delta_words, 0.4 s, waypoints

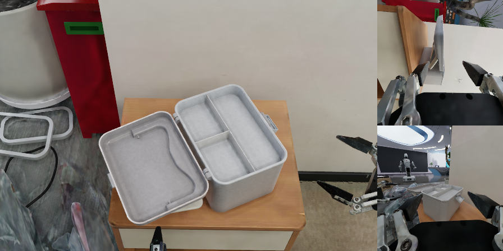R 254 633 408, -87 -3 49, 49 -7 87, 101. L -33 704 287, 1 -1 100, -9 -100 -1, 74. Camera 1263, 2 80 60, 100 -2 0

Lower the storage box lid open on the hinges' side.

R right 0 open 1 L left 1 up 2 near 3 tipaway 0 open 1
